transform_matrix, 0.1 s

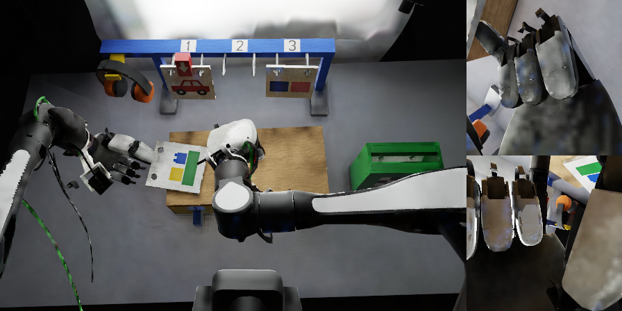R 378 38 141, -8 36 -93, -100 3 9, 48, tips 39 111 70, 42 38 76, 26 76 4, 40 74 -8, 53 73 -26. L 430 224 96, 30 -95 -11, -3 10 -99, 20, tips 37 -97 70, 36 -50 71, 20 -73 12, 33 -72 -2, 47 -71 -16. Camera 145 -4 862, 35 6 -93, -1 -100 -7
right matrix: -0.057 -0.995 -0.079 0.378 -0.933 0.026 0.358 0.038 -0.354 0.094 -0.931 0.141; gripper: 0.048; thumb: 0.039 0.111 0.070; index: 0.042 0.038 0.076; middle: 0.026 0.076 0.004; ring: 0.040 0.074 -0.008; little: 0.053 0.073 -0.026
left matrix: -0.955 -0.032 0.296 0.430 -0.297 0.104 -0.949 0.224 -0.001 -0.994 -0.109 0.096; gripper: 0.020; thumb: 0.037 -0.097 0.070; index: 0.036 -0.050 0.071; middle: 0.020 -0.073 0.012; ring: 0.033 -0.072 -0.002; little: 0.047 -0.071 -0.016

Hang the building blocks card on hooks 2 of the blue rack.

right matrix: -0.062 -0.998 -0.011 0.388 -0.935 0.054 0.349 -0.009 -0.348 0.032 -0.937 0.167; gripper: 0.053; thumb: 0.039 0.110 0.070
left matrix: -0.956 -0.024 0.292 0.427 -0.293 0.101 -0.951 0.208 -0.007 -0.995 -0.104 0.097; gripper: 0.021; index: 0.036 -0.051 0.071
